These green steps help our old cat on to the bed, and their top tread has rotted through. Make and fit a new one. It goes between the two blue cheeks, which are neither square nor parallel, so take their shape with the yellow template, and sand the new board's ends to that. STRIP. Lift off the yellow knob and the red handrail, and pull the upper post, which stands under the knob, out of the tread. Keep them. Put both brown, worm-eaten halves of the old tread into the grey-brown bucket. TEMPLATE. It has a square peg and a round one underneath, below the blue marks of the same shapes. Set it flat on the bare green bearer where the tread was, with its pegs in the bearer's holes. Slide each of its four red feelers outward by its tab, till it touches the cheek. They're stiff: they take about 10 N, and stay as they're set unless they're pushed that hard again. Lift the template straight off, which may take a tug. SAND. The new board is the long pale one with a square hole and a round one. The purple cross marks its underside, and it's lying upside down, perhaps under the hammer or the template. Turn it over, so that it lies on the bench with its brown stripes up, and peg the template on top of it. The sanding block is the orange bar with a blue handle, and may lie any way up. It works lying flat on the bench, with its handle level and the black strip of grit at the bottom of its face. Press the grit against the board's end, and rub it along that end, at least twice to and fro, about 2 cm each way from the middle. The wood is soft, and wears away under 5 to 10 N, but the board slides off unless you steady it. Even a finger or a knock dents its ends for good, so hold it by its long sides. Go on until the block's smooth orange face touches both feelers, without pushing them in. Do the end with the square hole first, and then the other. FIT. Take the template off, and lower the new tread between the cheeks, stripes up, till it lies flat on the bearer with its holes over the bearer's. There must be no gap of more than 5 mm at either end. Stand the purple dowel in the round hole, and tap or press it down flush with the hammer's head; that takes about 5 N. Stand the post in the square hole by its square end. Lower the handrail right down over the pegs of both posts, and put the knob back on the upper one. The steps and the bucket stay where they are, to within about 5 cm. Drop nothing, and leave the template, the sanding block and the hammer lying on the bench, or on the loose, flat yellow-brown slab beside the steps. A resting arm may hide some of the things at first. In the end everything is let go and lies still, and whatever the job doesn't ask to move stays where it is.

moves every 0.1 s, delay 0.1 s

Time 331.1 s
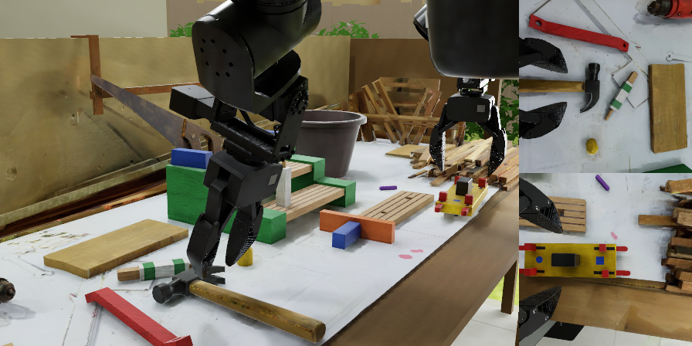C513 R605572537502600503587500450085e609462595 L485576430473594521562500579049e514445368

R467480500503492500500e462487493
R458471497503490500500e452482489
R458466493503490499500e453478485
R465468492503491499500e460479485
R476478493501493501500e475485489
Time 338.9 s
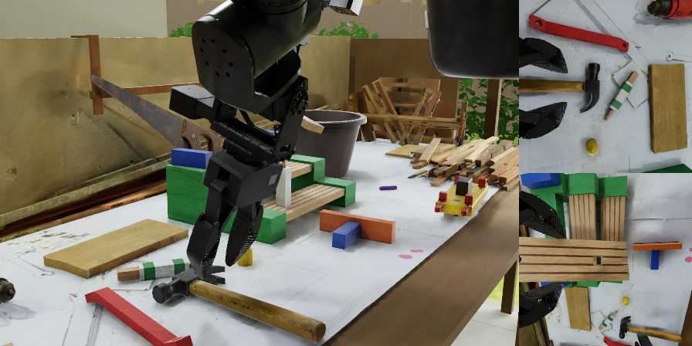C513 R502532525473595482443469424070e586456588 L485576430473594521562500579049e514445368

R461499509489530498490e490514491
R465502512489530497490e490514490
R470506514489530496490e490515490
R476508517490530495490e491515489
R483512517490529493490e491514489
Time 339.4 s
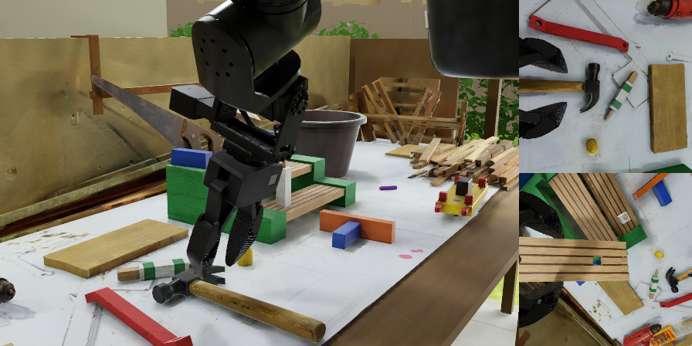C513 R484533532467593481411463474070e581463583 L485576430473594521562500579049e514445368

R489515516491528492490e491514489
R494517516492527491490e492513489
R500518513492525491490e493513489
R505518512492523491490e495512490
R508518509493521490490e495511491
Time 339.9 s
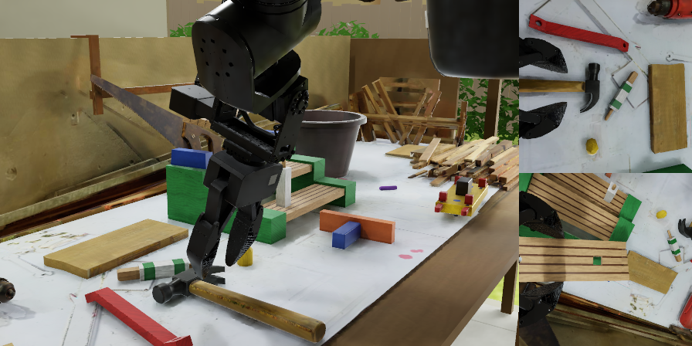C513 R481541541473595482406478526070e577469578 L485576430473594521562500579049e514445368

R510518507494519490490e495510491
R511516503495516491490e496509492
R511514502496513493490e497507494
R510511500496510494490e498506495
R508508499497507495490e498504496
